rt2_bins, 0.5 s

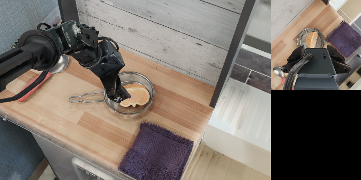R 307 12 103, 29 -28 -91, -69 -72 0, 55. Camera 22 -176 612, 47 25 -84, 47 -88 0

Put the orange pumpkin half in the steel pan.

1 128 128 128 128 128 128 0
